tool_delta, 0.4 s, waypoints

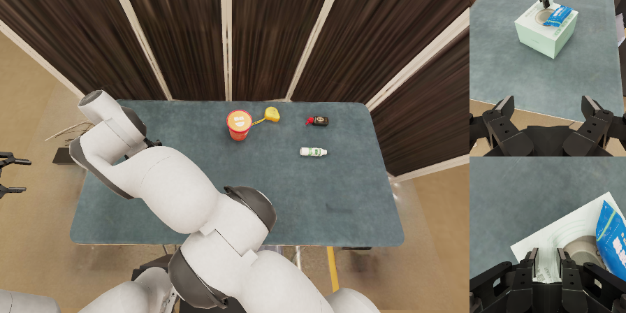R -314 717 247, 18 96 -20, -78 1 -63, 24. L -695 616 160, 64 76 12, 19 0 -98, 85. Camera 833, 1 94 35, 100 -1 0

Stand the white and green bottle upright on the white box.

R507500476498499500501 L500500500
